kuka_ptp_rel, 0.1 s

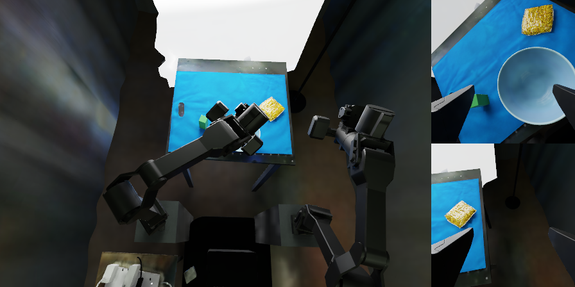R joints -13 54 54 -42 -2 -2, 283 -311 231, 73 -13 -68, -17 -99 0, 86. L joints -51 90 71 -39 -24 -1, 300 -9 173, 62 -12 -77, -56 -75 -34, 86. Camera -47 57 878, 37 0 -93, 3 -100 1

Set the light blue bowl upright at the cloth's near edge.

R: GRIP(86.0)
L: PTP_REL {A1 -0.25, A2 0.10, A3 0.10, A4 -0.01, A5 -0.09, A6 -0.13}
